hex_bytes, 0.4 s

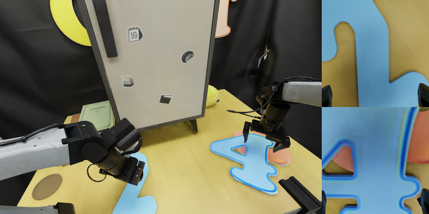R 367 469 387, -3 100 0, 85 2 -52, 97. L -140 448 272, 13 95 28, 94 -3 -34, 87. Camera 550, -4 56 83, 100 7 0

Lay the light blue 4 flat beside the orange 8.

8017FD80C80280D80300080080080080080080019F
